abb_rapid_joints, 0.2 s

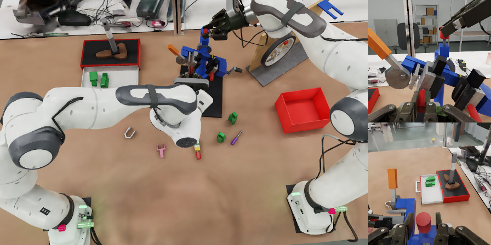R joints 20 12 3 -99 61 126 -91, 600 -100 420, 10 82 -56, 99 -13 0, 38. L joints -30 22 -39 -113 108 115 -125, 478 -37 331, 96 -13 -25, -13 -99 0, 13. Camera -164 24 1267, 41 -2 -91, -6 -100 -1
T_ROB_R: MoveAbsJ [20.2,11.6,2.9,-99.5,61.4,126.2,-90.6], vmax, fine, tool0;
T_ROB_R: g_MoveTo 37.7;
T_ROB_L: MoveAbsJ [-29.8,21.7,-39.2,-112.8,107.6,115.4,-124.8], vmax, fine, tool0;
T_ROB_L: g_MoveTo 13.3;

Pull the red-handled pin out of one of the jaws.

T_ROB_R: MoveAbsJ [20.5,11.6,3.0,-99.7,61.4,126.7,-90.5], vmax, fine, tool0;
T_ROB_R: g_MoveTo 37.0;
T_ROB_L: MoveAbsJ [-29.7,22.4,-39.0,-113.2,108.0,115.2,-125.4], vmax, fine, tool0;
T_ROB_L: g_MoveTo 0.4;
